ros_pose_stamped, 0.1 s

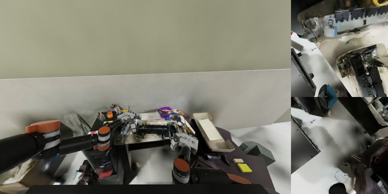R 469 -254 102, -16 20 -97, -29 93 24, 141, tips -101 -34 150, -164 -200 127, -135 -219 125, -105 -236 123. L 618 104 154, -21 -3 -98, 97 8 -21, 144, tips -104 36 147, -156 203 128, -127 221 126, -94 234 127. Base. Camera 119 1 754, 87 0 -50, 0 -100 0
right_pose: {position: {x: 0.4693, y: -0.2539, z: 0.1019}, orientation: {x: 0.153, y: -0.979, z: -0.114, w: 0.065}}
right_gripper: {position: 0.1415}
right_thumb: {thumb_x: -0.1014, thumb_y: -0.0338, thumb_z: 0.1495}
right_index: {index_x: -0.1638, index_y: -0.2003, index_z: 0.1270}
right_middle: {middle_x: -0.1348, middle_y: -0.2190, middle_z: 0.1247}
right_ring: {ring_x: -0.1050, ring_y: -0.2364, ring_z: 0.1228}
left_pose: {position: {x: 0.6180, y: 0.1041, z: 0.1543}, orientation: {x: -0.675, y: -0.730, z: 0.084, w: 0.066}}
left_gripper: {position: 0.1435}
left_thumb: {thumb_x: -0.1040, thumb_y: 0.0358, thumb_z: 0.1471}
left_index: {index_x: -0.1558, index_y: 0.2029, index_z: 0.1281}
left_middle: {middle_x: -0.1268, middle_y: 0.2214, middle_z: 0.1262}
left_ring: {ring_x: -0.0943, ring_y: 0.2339, ring_z: 0.1271}
base: {forward: 0.0000, left: 0.0000, turn_left: 0.000}

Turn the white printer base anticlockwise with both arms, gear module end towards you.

right_pose: {position: {x: 0.4693, y: -0.2540, z: 0.1017}, orientation: {x: 0.153, y: -0.980, z: -0.114, w: 0.065}}
right_thumb: {thumb_x: -0.1016, thumb_y: -0.0338, thumb_z: 0.1495}
right_index: {index_x: -0.1638, index_y: -0.2004, index_z: 0.1270}
right_middle: {middle_x: -0.1347, middle_y: -0.2189, middle_z: 0.1248}
right_ring: {ring_x: -0.1052, ring_y: -0.2366, ring_z: 0.1226}
left_pose: {position: {x: 0.6179, y: 0.1041, z: 0.1543}, orientation: {x: -0.675, y: -0.730, z: 0.085, w: 0.066}}
left_gripper: {position: 0.1445}
left_thumb: {thumb_x: -0.1045, thumb_y: 0.0356, thumb_z: 0.1471}
left_index: {index_x: -0.1564, index_y: 0.2037, index_z: 0.1275}
left_middle: {middle_x: -0.1267, middle_y: 0.2214, middle_z: 0.1263}
left_ring: {ring_x: -0.0946, ring_y: 0.2345, ring_z: 0.1267}
base: {forward: 0.0095, left: 0.0006, turn_left: -0.004}
